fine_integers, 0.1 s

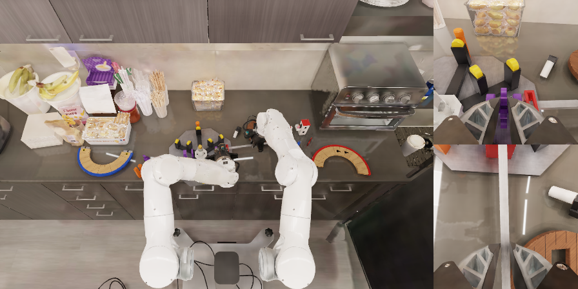R 597 -145 55, 12 18 -98, 98 12 15, 10. L 567 19 70, 81 10 -57, 12 -99 -1, 8. Camera -111 26 1234, 51 1 -86, 1 -100 -1
59678,-14518,5468,-20353,-23321,-3451,1002,56700,1898,7026,-27243,-1632,-14247,752

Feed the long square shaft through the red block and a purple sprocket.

59214,-14045,5358,-20201,-23296,-3429,604,56695,1898,7015,-27243,-1632,-14247,0
